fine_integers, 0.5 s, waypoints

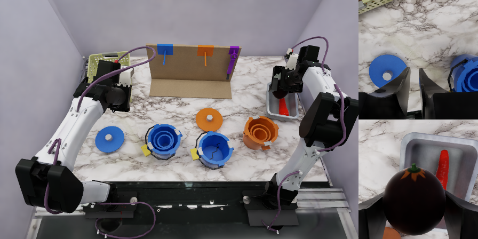R 458 -420 114, 53 -2 -85, -10 -99 -4, 74. L 323 245 193, 56 -10 -82, -19 -98 -1, 15. Camera -109 44 852, 49 -1 -87, -1 -100 0
45846,-42022,11402,-30042,1616,-8641,7382,32263,24505,19307,29377,-2843,9156,1489

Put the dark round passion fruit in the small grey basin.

46351,-45432,8865,-30648,3175,-8400,3281,32258,24515,19312,29374,-2860,9166,1376
